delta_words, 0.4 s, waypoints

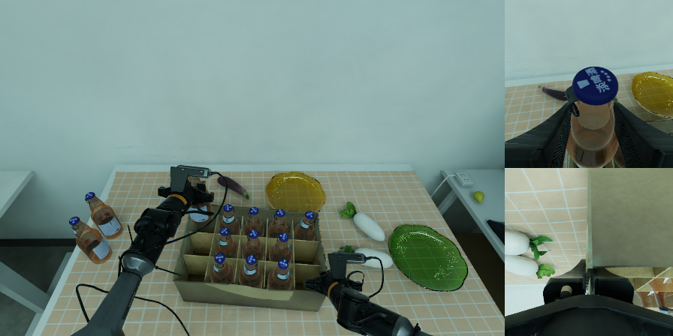R 216 757 323, 3 77 63, -100 0 5, 4. L -158 580 510, 13 46 88, 99 0 -14, 42. Camera 905, 1 71 71, 100 -1 0

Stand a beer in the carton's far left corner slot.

R right 0 tipaway 0 close 4 L right 1 down 85 away 1 tipaway 0 close 42
